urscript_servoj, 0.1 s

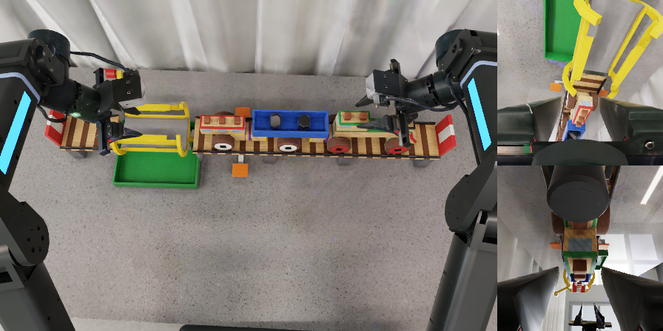R joints -11 148 132 -82 -45 -103, 484 -222 188, 3 70 -71, -100 3 -1, 45. L joints 8 134 116 -71 31 88, 466 226 203, 8 -51 -86, 99 16 -1, 46. Camera 150 3 845, 33 1 -94, -1 -100 -1
servoj([-0.1965, 2.5875, 2.3004, -1.4231, -0.7790, -1.7977]) # right
rq_move(118) # right
servoj([0.1365, 2.3351, 2.0232, -1.2369, 0.5372, 1.5434]) # left
rq_move(116) # left

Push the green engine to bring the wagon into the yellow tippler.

servoj([-0.1871, 2.5837, 2.2765, -1.3914, -0.7808, -1.7837]) # right
rq_move(115) # right
servoj([0.1372, 2.3354, 2.0256, -1.2391, 0.5394, 1.5444]) # left
rq_move(112) # left
